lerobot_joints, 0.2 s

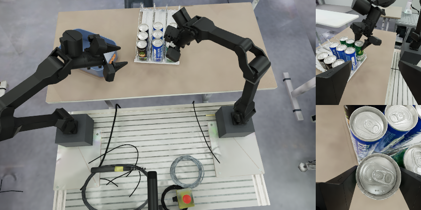R joints 39 107 89 -41 -8 -27, 348 -95 131, 30 42 -86, 91 -39 12, 48. L joints -44 60 55 -19 23 8, 202 120 283, 33 -87 -37, -93 -37 2, 72. Camera -251 4 929, 35 -2 -94, -6 -100 0
{"right_j1.pos": 39.2, "right_j2.pos": 107.3, "right_j3.pos": 88.5, "right_j4.pos": -41.3, "right_j5.pos": -8.2, "right_j6.pos": -27.0, "right_grip.pos": 55, "left_j1.pos": -44.4, "left_j2.pos": 60.4, "left_j3.pos": 55.3, "left_j4.pos": -18.6, "left_j5.pos": 22.8, "left_j6.pos": 8.5, "left_grip.pos": 84}

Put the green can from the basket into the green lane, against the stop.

{"right_j1.pos": 39.1, "right_j2.pos": 107.6, "right_j3.pos": 88.8, "right_j4.pos": -41.7, "right_j5.pos": -8.6, "right_j6.pos": -27.0, "right_grip.pos": 71, "left_j1.pos": -44.4, "left_j2.pos": 60.4, "left_j3.pos": 55.3, "left_j4.pos": -18.6, "left_j5.pos": 22.8, "left_j6.pos": 8.5, "left_grip.pos": 84}
